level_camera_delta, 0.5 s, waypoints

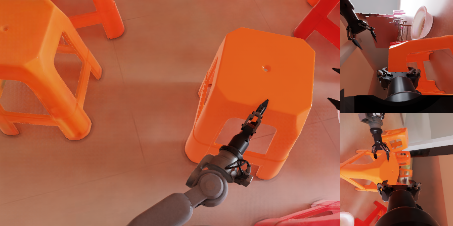R 406 668 399, -55 40 73, -24 -91 33, 97. L 276 825 406, 59 6 81, -2 100 -6, 97. Camera 1251, 0 90 43, 100 0 0

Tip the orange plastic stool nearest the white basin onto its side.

R501500500499501501500 L500498501500500498443
